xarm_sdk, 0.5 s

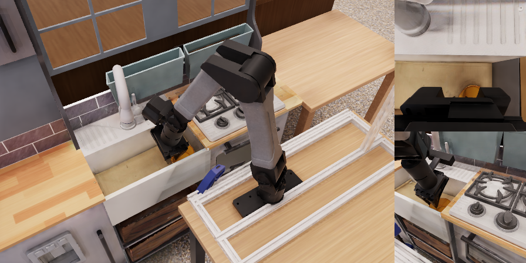R 282 144 -74, 38 4 -92, 2 -100 -4, 25. Camera -318 420 812, 56 -34 -75, -52 -85 0
arm.set_servo_cartesian([282.3, 144.4, -74.0, -177.4, -22.5, -0.1])
arm.set_gripper_position(292)

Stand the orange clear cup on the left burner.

arm.set_servo_cartesian([284.8, 146.0, -75.7, -177.0, -23.1, -0.1])
arm.set_gripper_position(295)
